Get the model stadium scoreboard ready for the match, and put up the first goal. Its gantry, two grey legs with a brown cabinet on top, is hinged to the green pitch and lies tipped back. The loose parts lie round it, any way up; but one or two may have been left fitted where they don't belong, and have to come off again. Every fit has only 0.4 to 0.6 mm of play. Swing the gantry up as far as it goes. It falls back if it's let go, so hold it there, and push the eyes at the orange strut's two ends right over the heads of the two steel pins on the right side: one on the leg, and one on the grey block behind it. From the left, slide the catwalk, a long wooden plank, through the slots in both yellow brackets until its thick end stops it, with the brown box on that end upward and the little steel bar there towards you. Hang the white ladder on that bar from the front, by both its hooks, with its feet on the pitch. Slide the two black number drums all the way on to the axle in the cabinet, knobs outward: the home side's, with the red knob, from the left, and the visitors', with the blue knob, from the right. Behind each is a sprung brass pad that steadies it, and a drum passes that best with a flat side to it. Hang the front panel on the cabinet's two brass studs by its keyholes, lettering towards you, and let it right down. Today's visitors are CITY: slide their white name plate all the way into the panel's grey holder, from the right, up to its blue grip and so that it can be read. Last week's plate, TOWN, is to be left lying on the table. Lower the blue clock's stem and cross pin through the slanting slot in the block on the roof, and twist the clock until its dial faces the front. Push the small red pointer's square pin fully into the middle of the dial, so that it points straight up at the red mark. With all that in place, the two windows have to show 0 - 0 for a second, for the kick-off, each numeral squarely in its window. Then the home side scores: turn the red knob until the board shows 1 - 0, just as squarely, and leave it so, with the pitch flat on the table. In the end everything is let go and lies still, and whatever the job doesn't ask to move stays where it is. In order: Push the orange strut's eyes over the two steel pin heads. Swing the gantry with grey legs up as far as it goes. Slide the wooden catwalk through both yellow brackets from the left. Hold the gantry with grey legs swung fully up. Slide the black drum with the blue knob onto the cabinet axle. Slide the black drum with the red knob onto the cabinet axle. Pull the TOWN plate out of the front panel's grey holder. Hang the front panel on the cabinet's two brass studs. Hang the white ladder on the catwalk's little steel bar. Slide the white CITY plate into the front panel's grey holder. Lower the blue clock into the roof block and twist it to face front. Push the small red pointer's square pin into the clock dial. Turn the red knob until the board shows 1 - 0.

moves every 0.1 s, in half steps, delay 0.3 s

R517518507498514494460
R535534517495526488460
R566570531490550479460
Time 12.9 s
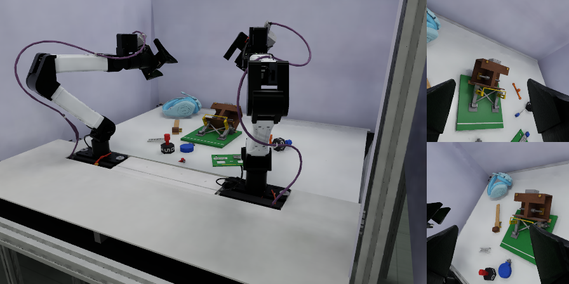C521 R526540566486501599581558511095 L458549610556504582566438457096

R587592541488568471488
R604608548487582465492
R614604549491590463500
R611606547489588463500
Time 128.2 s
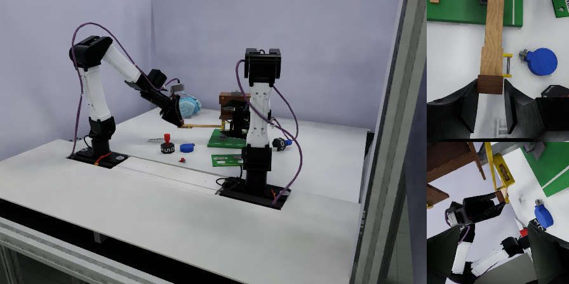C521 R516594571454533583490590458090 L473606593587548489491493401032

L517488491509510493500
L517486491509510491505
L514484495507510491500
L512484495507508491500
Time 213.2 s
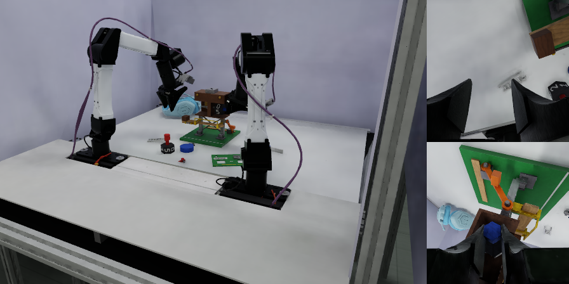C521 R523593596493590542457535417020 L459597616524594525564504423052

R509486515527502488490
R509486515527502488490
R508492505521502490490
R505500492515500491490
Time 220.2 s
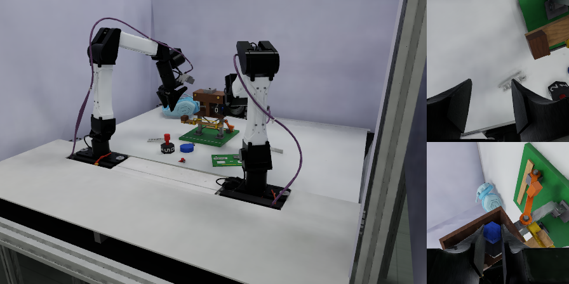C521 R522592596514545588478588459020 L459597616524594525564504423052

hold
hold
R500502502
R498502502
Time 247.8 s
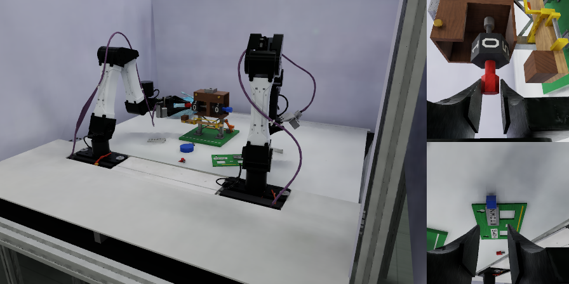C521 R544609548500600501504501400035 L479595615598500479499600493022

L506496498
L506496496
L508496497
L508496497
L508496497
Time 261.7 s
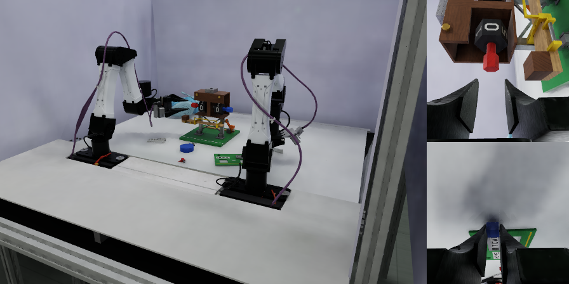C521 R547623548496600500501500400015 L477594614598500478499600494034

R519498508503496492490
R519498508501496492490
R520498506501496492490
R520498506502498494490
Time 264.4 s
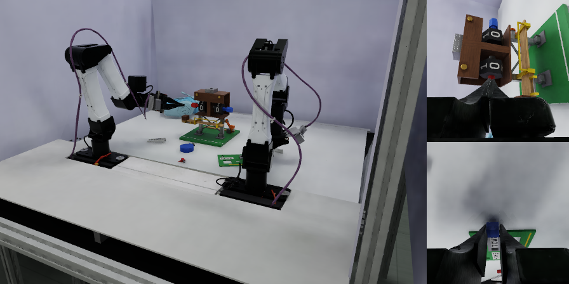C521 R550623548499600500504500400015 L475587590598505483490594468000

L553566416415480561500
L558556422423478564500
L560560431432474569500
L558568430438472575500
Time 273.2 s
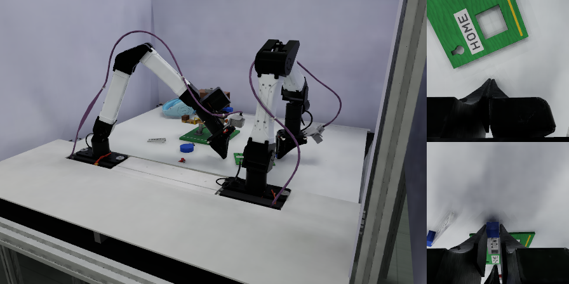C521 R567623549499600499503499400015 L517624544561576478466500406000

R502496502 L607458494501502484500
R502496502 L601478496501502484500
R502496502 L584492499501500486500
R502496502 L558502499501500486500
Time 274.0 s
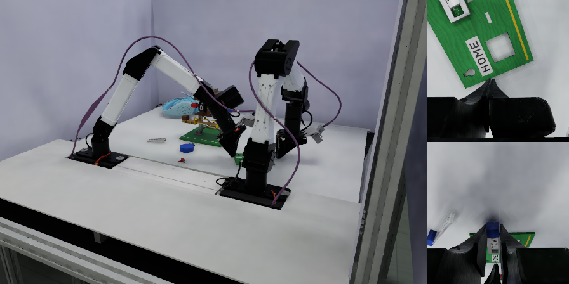C521 R567623549500600500503500400016 L526623544555580478466497406000

L548502498502500480500
L548506498502500480500
L548510498502500480500
L548510498502500480500
L546510498502500480500
R504498498 L544510498502500480500
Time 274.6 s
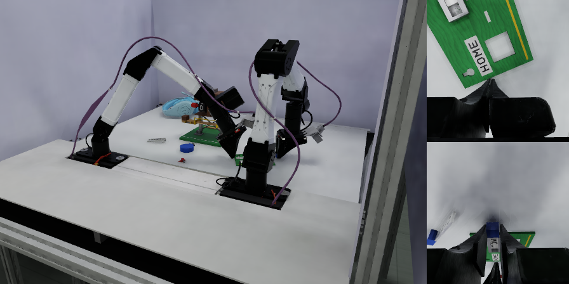C521 R567623549500600501503501400016 L526624544555581478466497406000

R508498499 L542512497501500482500
R514498499 L540512497501500484500
R516498499 L536512499501500484500
R518498501 L532512499501500486500
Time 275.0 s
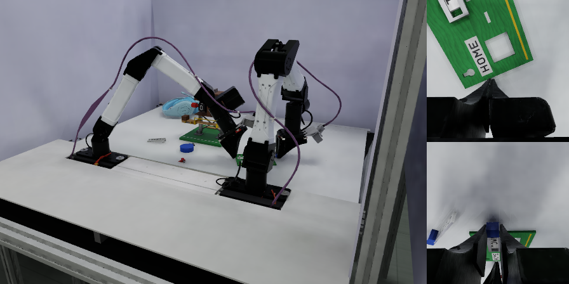C521 R567623549500600501503501400016 L527624544556579478466498406000

R520498506 L528512498501500488500
R520498506 L522512498501500490500
R520500506 L518512497501500492500
R514502503 L512512499
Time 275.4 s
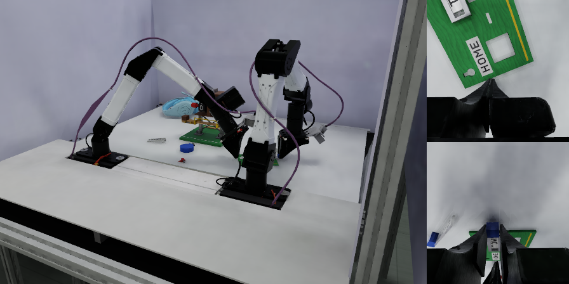C521 R569623549500600501501501400016 L529624544559577478466499406000

R508506503496496504500 L506512498
R502506502494496504500 L500512498
R500508502494496504500 L498512500
R498508502496498504500 L494512500
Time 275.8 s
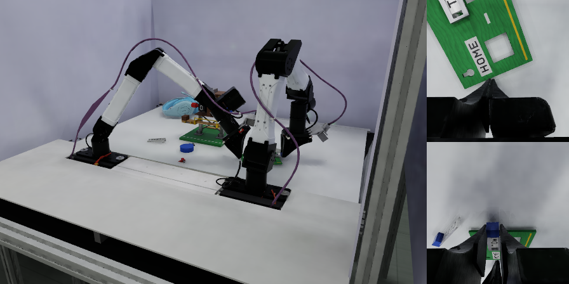C521 R572622549502600503502503400016 L532624544563575478466500406000

R498508502496498504500 L492512499502500506500
R498506500 L490512499502500506500
R498504500 L488510501501500508500
L488510499501500508500
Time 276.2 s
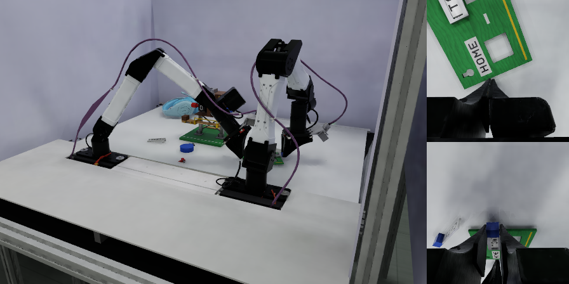C521 R572622549501600502502502400016 L533624544564573478466501406000

L488510499501500508500
L488510499499500508500
L488510499499500508500
L488510499499500508500
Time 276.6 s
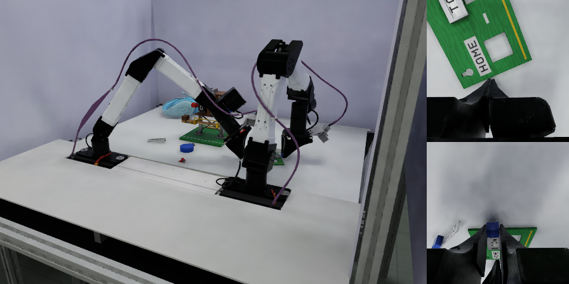C521 R572623550500600501502501400016 L533624544564573478466501406000

L488500499501500508500
L488492499501500508500
L488484499501500508500
L486478499499500508500
L488478499499500508500
L488478501500500506500
R490500499 L488478501500500506500
R482500501 L488478501500500506500
R474502498 L488478501500500506500
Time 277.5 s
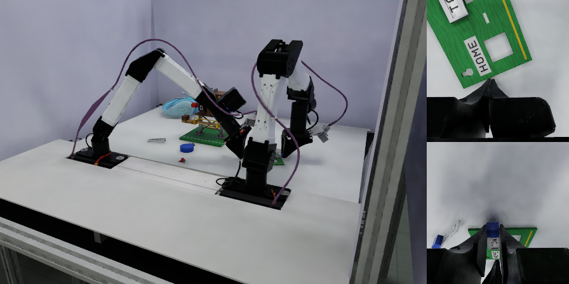C521 R572622550500600501503501400016 L533624544564574478466502406000

R466502497 L488478501500500506500
R458502495 L490478501
R454500492 L494478502
R453498490 L498478502
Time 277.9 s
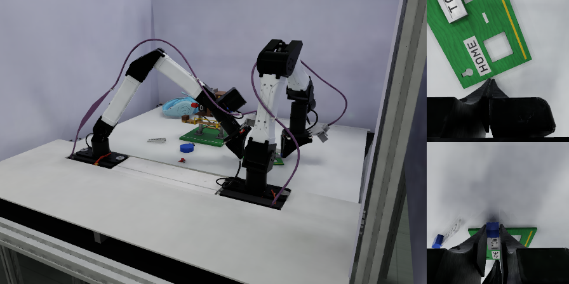C521 R571623550501600501504501400016 L533624544563575478466501406000

R449498488498504504500 L504478500
R447500488498504506500 L508478501500500494500
R445500486497506508500 L512478501501500492500
R449500484497506510500 L516486501501500490500
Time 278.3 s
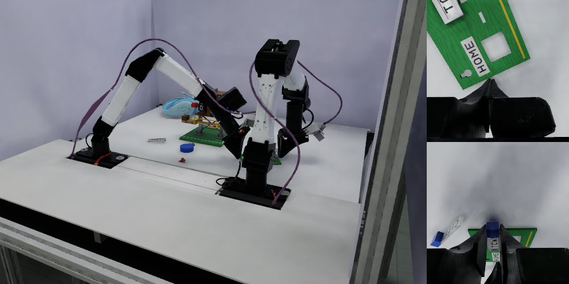C521 R569623551503600502505502400015 L530624543559578478466499406000

R453500482497506510500 L520494502501500490500
R455500484497506512500 L522500502501500488500
R457500485497506512500 L522504502501500488500
R457500485497504512500 L522508502501500488500
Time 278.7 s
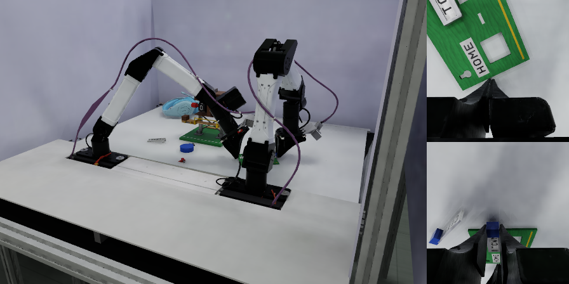C521 R567623551506600502506502400015 L529624543558579478466499406000

R457500485497504512500 L522512502501500488500
R457500485497504514500 L522516502501500488500
R457500485495504514500 L522520502501500488500
R457500485495504514500 L522520502501500488500
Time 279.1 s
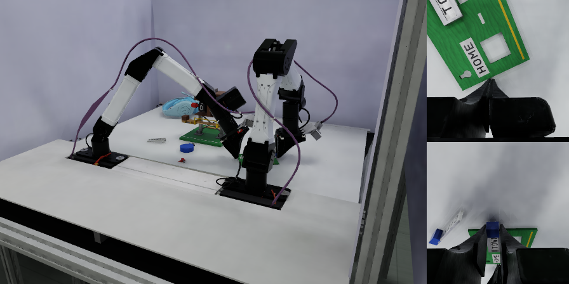C521 R567623551507600503505502400015 L529624543557579478466499406000

R457500485495504516500 L522520502501500488500
R457500485497502516500 L522520502501500490500
R457500485497502516500 L522520502501500490500
R457500485497502516500 L522520502501500490500
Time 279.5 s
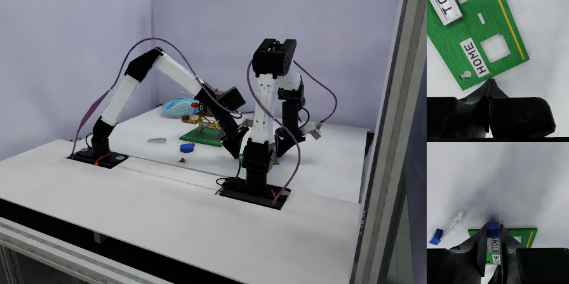C521 R567623551507600503504502400015 L529624543558579478466499406000

R457500485497502516500 L522520502501500490500
R457500485497502516500 L522520502501500490500
R457500485497502516500 L522520502501500490500
R457500485497502516500 L522520502501500490500
R457500485497502516500 L522520502501500490500
R457500485497502516500 L522520502501500490500
R457500485497502516500 L522520502501500490500
R457500485497502516500 L522520502501500490500
R500500500500500500500 L500500500500500500500
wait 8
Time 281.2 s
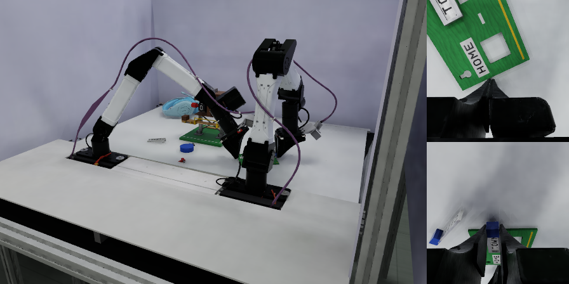C521 R567623551507600503504502400015 L529624543558578478466499406000

hold
hold
hold
hold
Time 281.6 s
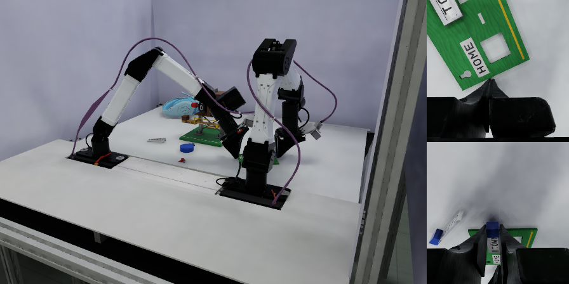C521 R567623551507600503504502400015 L529624543558578478466499406000

hold
R502498500 L494498500
R504498498 L486494499
R506498498 L478490498
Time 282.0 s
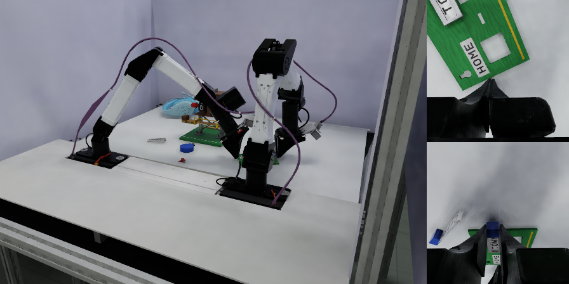C521 R567623551507600503504502400015 L529624543558579478466499406000

R508498501 L472486498
R512498501 L476474498
R516498501 L484466499
R520498502500502494500 L490456499
R522498504501502492500 L496448500
R524498504501502492500 L498448500
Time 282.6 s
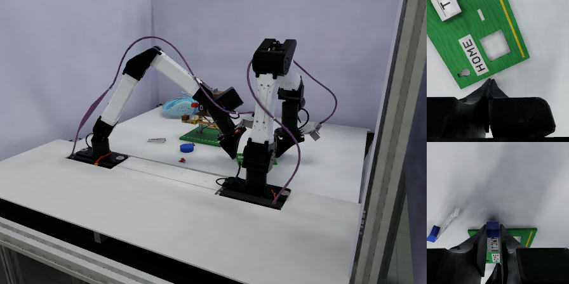C521 R565622551504600502504502400016 L526624543557579478466498406000

R524500504501502490500 L506448498501500492500
R522498506501500492500 L510448499501500490500
R520498506501500492500 L514448499501500488500
R517498507503500492500 L514448499501500488500
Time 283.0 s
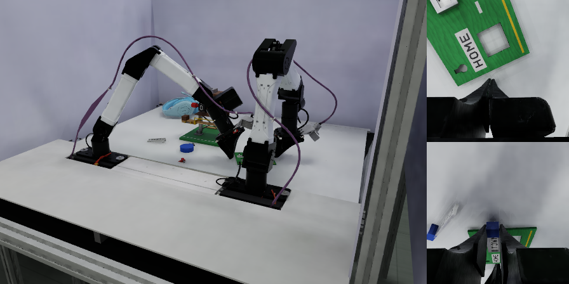C521 R565622550503600502504502400016 L524624543554581478466497406000

R514500503 L516446499501500488500
R508502503 L516450499499500488500
R504502500 L516462499499500490500
L508482501
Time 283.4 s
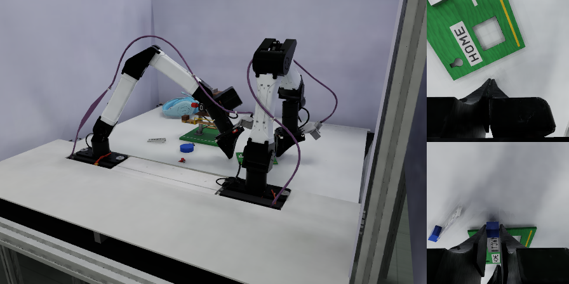C521 R566622551505600502504502400016 L523623543554581478466497406000

hold
L498512500
L498510500
R498502498 L498510500
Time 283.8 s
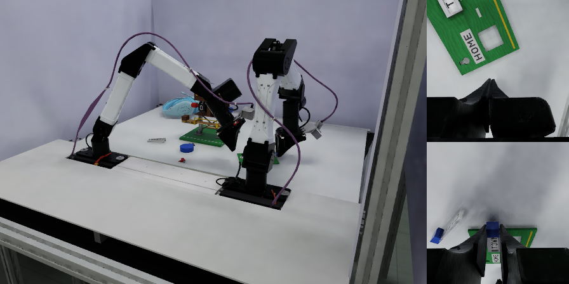C521 R567622551507600503505502400016 L526616543558578478466499406000

R498502498 L498510500
R496502498 L498510500
R496502498 L498510500
R496502498 L498510500
R498502498 L498510500
R498502498 L498510500
R498502498 L512510505
R498504498 L523512510
R498504498 L537512511
R498502498 L545508512
L545504514
L543504515
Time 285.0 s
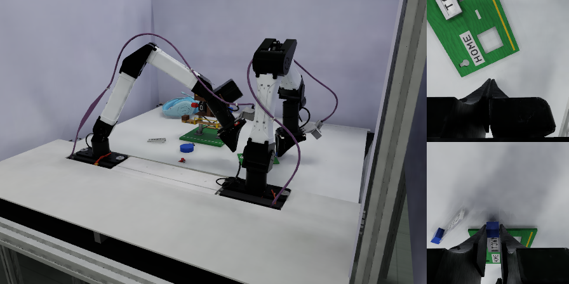C521 R567622551507600503505503400016 L527617543558578478466499406000

L535510517
L525518514
L511528513
L503532510
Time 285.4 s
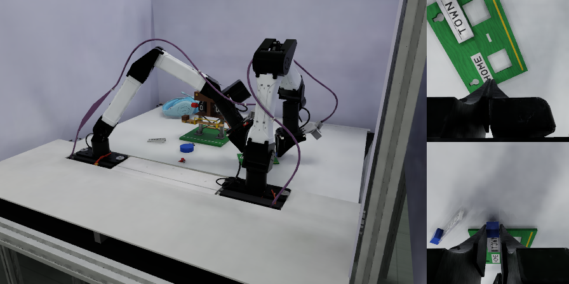C521 R567622551507600503505503400016 L535617544560577478466499406000

L501530510
L501526510
L503524508
L503524510
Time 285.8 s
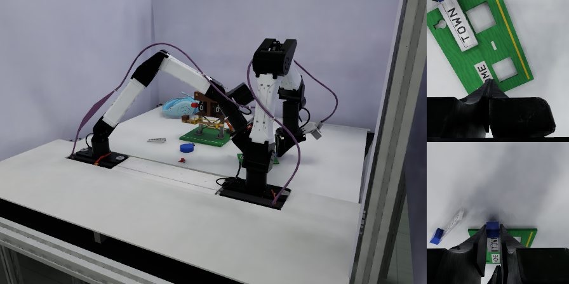C521 R567622551507600503505503400016 L538621544558578477466498406000

L501528510
L499532510
L497530510
L495528510
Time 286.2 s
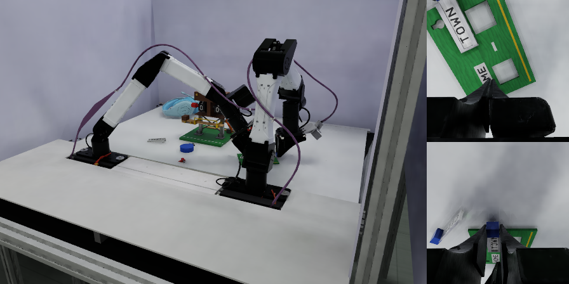C521 R567622551507600503505503400016 L538622544558578477466498406000

L493526509
L493526509
L491526509
L491526509
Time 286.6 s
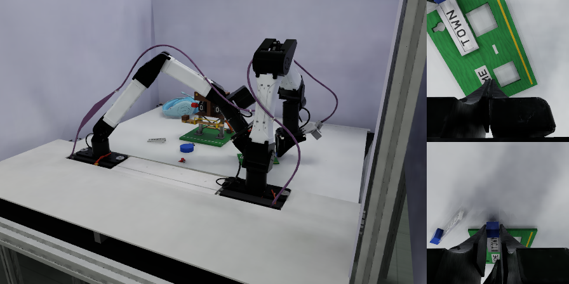C521 R567622551507600503505503400016 L539623544559577477466499406000

L491524507504498504500
L489524507504498506500
L489524507504496506500
L487524507503496508500
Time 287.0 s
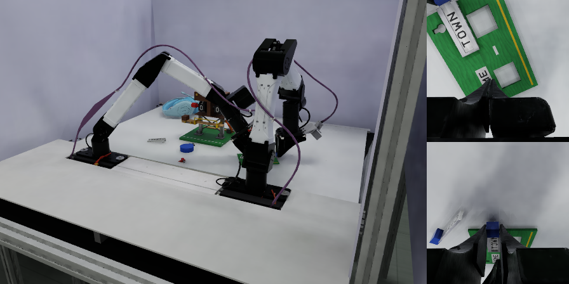C521 R567622551507600503504503400016 L539623544560576476465498406000

L487524507503496508500
L487524507503496508500
L487524507503496508500
R504500500 L487524507503498508500
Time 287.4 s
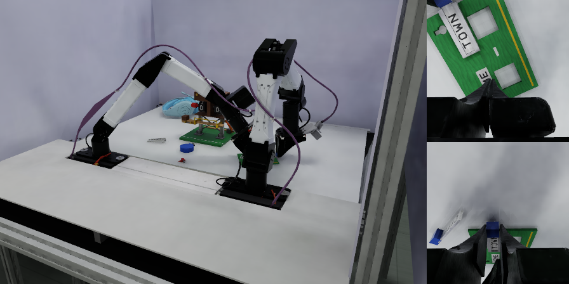C521 R567622551507600503504503400016 L540623544561576476465498406000

R508500501 L488522505503498508500
R514500501 L488522505503498508500
R518498501 L488522505503498508500
R522496502 L488522505503498508500
R526494504 L488522505503498508500
R532494505 L488522505503498508500
R536494505 L488522505503498508500
R534494505498500494500 L486522505503498508500
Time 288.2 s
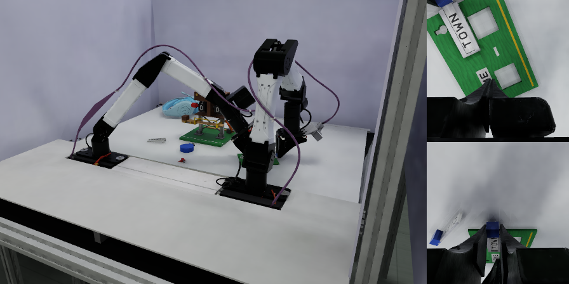C521 R568623551504600503504503400016 L540623544561576476465498406000

R532494505499500492500 L484522505503498508500
R530494504499500492500 L484522505501498508500
R528494504499500490500 L484522505501498508500
R528494506499500490500 L484520505503498508500
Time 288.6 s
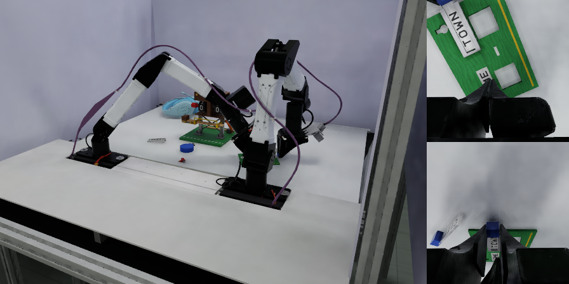C521 R569623551502600503504503400015 L540623544561575476465499406000

R526494506499500490500 L482522505503498510500
R526494504501500490500 L482520505501498510500
R522494504501500492500 L482522505501498510500
R512496505 L482522505501498510500
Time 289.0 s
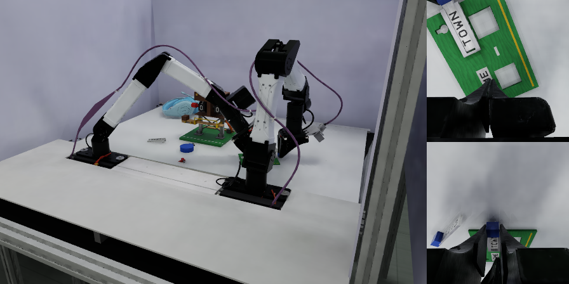C521 R569623551502600502504502400015 L540623544562575476465499406000

R510496505 L480522504501498512500
R510496505 L480522504501498512500
R508496505 L478522504501498512500
R508496505 L480520504501498512500
